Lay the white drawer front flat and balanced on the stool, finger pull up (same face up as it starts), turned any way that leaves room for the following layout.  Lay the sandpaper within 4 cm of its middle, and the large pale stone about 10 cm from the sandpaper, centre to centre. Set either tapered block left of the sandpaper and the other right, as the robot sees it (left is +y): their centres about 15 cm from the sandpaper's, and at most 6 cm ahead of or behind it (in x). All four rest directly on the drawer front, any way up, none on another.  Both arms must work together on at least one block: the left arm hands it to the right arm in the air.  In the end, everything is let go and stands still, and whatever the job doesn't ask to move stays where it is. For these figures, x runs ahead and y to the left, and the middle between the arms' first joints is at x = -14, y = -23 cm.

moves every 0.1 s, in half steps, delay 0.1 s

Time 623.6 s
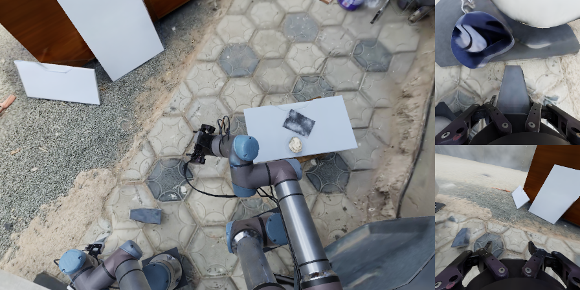C571 R473742335438572530529486595087 L382804215499597476413511548073

L594388675509438504490
L600396685509430504490
L603402693509422504490
L604406695510416502490
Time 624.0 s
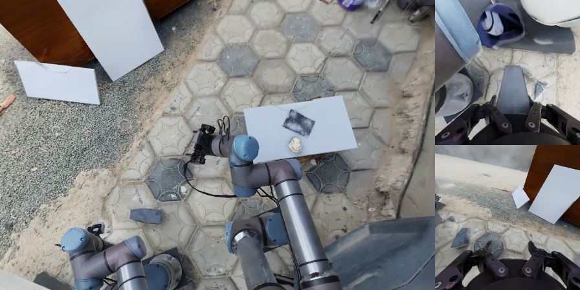C571 R473742335438572530529486595087 L393790237503598481403507524073

L605408698508412502490
L606410700509408500490
L606412700507406499490
L607412703506404496490
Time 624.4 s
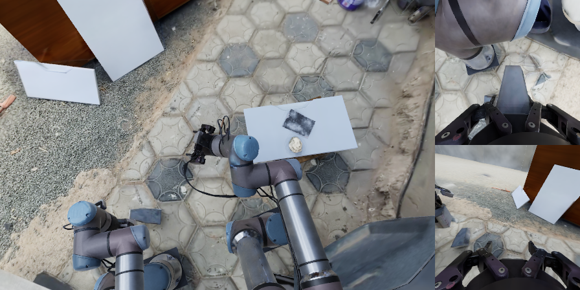C571 R473742335438572530529486595087 L405779261508599487401506487073

L607414703504402495490
L607414703503402493490
L605414702502404492490
L604414704502406492490
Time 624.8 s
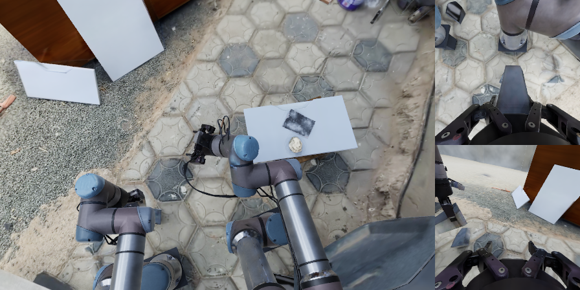C571 R473742335438572530529486595087 L417768285514599494414509449073

L604414704500410491490
L604414704499414488490
L606416705499420488490
L606418705497424488490
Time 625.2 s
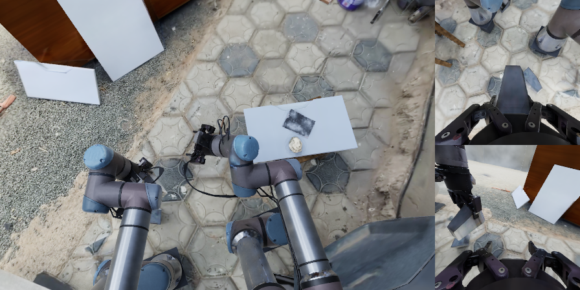C571 R473742335438572530529486595087 L429757309519598501440512421073

L606428700496434489490
L604438695496442489490
L591466665497458492490
L579490635498472495490
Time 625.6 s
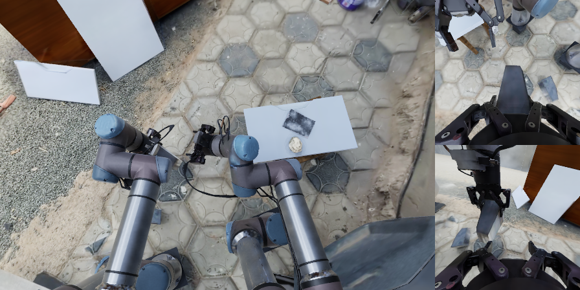C571 R473742335438572530529486595087 L442749333523597505464513408073

L560522594499484497490
L546544558501492498490
L529542533
L518534517
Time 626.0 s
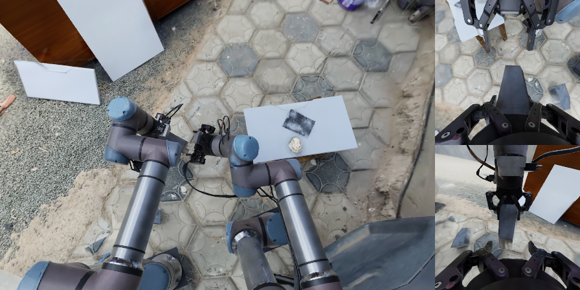C571 R473742335438572530529486595087 L449751344524597507470514406073

L510524507
L505514504
L504510502
L502508501
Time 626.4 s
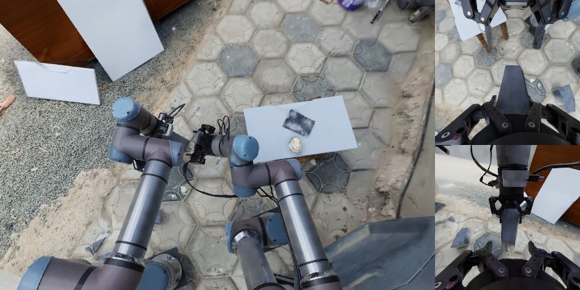C571 R473742335438572530529486595087 L450753345524597507470514406073

L502506501
L500504500
hold
hold
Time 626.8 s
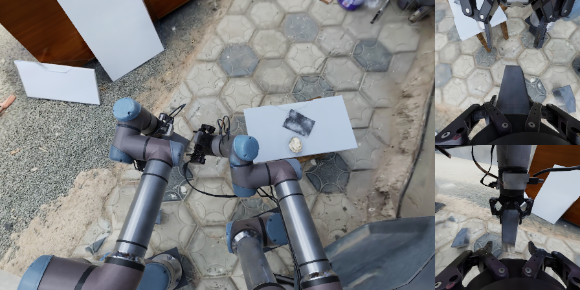C571 R473742335438572530529486595087 L450754345524597507470514406073

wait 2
R491512505499502502500
R482524511
R460548521501504503500
R442572531501506503500
R436578534501506503500
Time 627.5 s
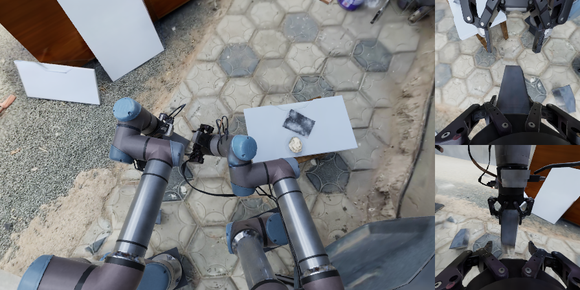C571 R470745337437572530530486594087 L450754345524597506470514406073

R434580534
R444566527
R453554520
R470536513
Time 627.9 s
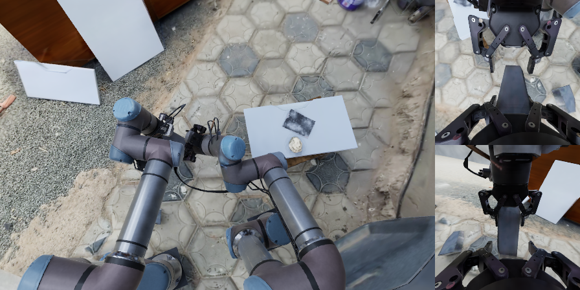C571 R462754341437571532532486594087 L450754345524597506470514406073

R481522507
R489512504500500500460
R495506502500500500460
R497504501500500500460
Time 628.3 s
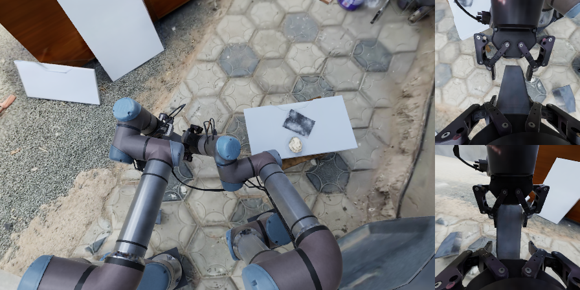C571 R460757342437571532532486594087 L450754345524597507470514406073

hold
R500500500500500500460
R502498501500500500460
R502498501500500500460
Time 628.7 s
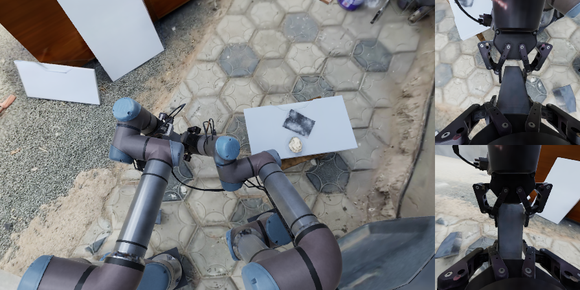C571 R460757342437571532532486594059 L450753345524597507470514406073

R502498501500500500460
R502498501500500500460
hold
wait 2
L501502498498500499515
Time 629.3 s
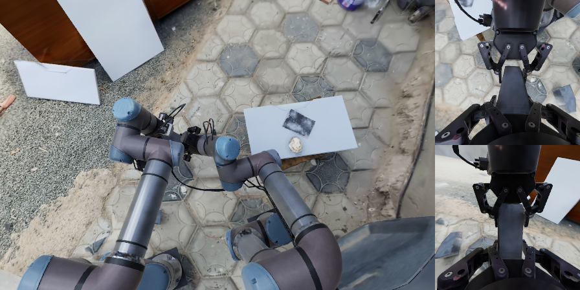C571 R460757342437571532532486594059 L450753345524597507470514406073

L501502498498500499515
L501502498498500499515
R504498502 L501502498498500499515
R504498502 L497482497497500501515
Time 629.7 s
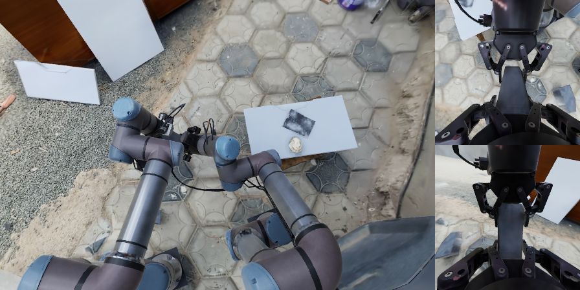C571 R460757342437571531532486594059 L450753345524597507470514406084

L491464496
L483450488
L474440479
R519494502500502500490 L458462452498498499500
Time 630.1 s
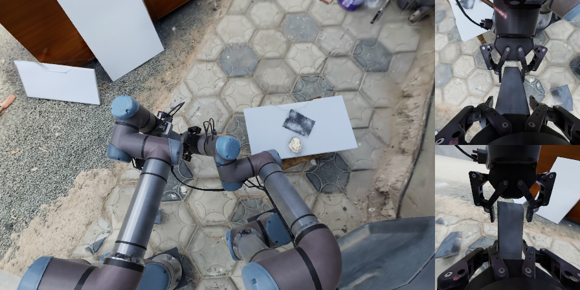C571 R460757342437571532532486594059 L449749344524597506470513405088

R535490505500504500490 L445488428499498497500
R576484511497510497490 L428532394496494494500
R613478517495516496490 L416572367493492490500
R653470522494524493490 L410602351491490487500
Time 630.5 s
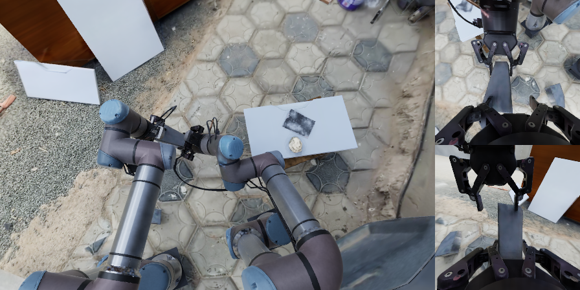C571 R466755343438572533534487593059 L441748335525597506472513405088

R682464524493530492490 L408624341488488483500
R703460527492538490490 L408636337486486483500
R714458528490542489490 L409644335485484480500
R718458528490548489490 L409646335483484479500
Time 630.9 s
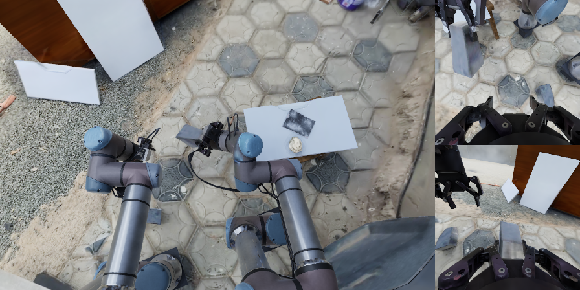C571 R489751347446575538546488588057 L430763316531595502478509403088

R722458529492552490490 L410648336483484479500
R722460529493554490490 L411650334483484479500
R724464530495558491490 L413650335482486481500
R727470529497560492490 L418654337484486482500
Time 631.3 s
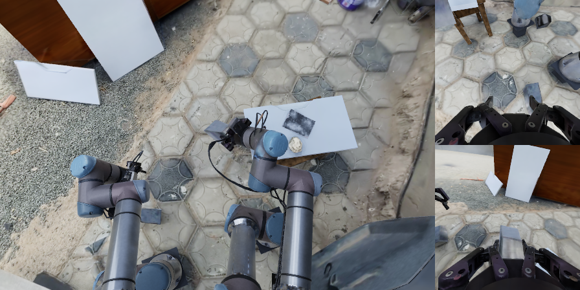C571 R515746351459578546563488577057 L418781297539592498485504401088

R728474530499562493490 L421656341483488484500
R730480531503562495490 L439646360488490488500
R732488532505562494490 L454634380491494491500
R500500500500500500490 L500500500500500500500
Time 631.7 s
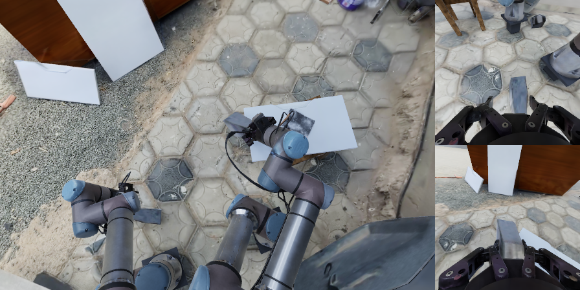C571 R532743353467579552574487566056 L409799279545589495490499401088

R500500500 L500500500500500500500
R468502492499492502490 L507478519
R465504490497490501490 L503488508
R478504494497494501490 L502496501
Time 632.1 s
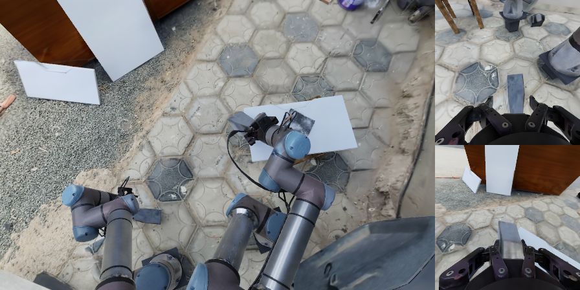C571 R533743354469579553575487565055 L409799279545589495490499401088

R486504496
R492504498
R496504498
R498504499
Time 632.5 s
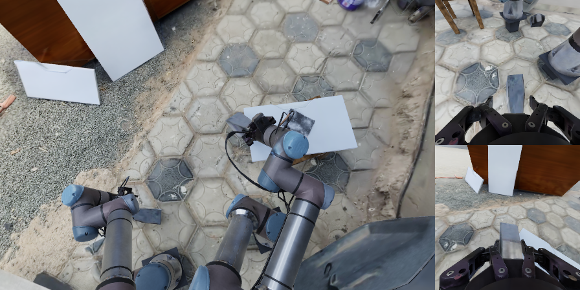C571 R532743353468579552574487566055 L409799279545589495490499401088

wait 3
R498484499
R498466499
R501430498
R504398502
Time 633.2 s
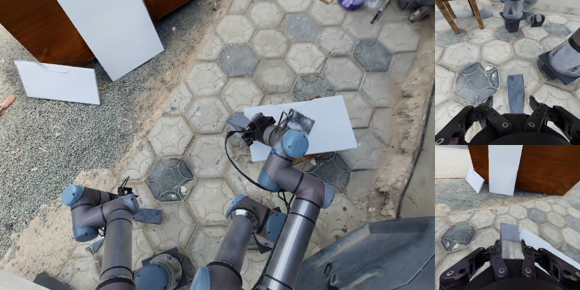C571 R531741353467580551574488566054 L409799279545589495490499401088

R530388507497500497490
R553388513496500494490
R595408524493502492490
R628428532490502489490
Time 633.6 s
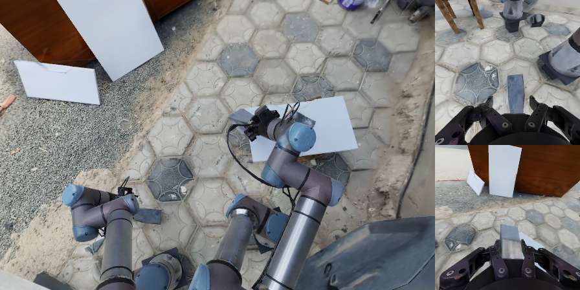C571 R535728354468581550574488566054 L409799279545589495490499401088

R654452538488502488490
R671470543484502486490
R680482543483502485490
R686490546481502485490
